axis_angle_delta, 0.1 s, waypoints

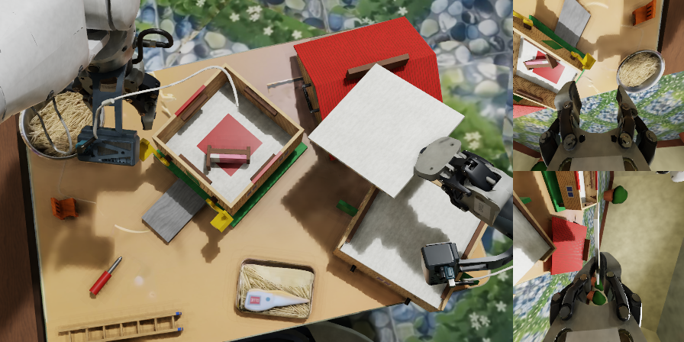R 345 -229 196, 73 61 -30, 23 20 95, 5. L 477 141 135, -19 4 -98, 22 98 0, 65. Camera 164 8 949, 25 -4 -97, -14 -99 0

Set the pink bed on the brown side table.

right position: 0.0 0.0 0.0; rotation: 0.09 -0.29 -0.95 0.6; gripper: 0.0
left position: -1.1 -3.6 0.3; rotation: 0.04 0.61 0.79 3.0; gripper: 7.4
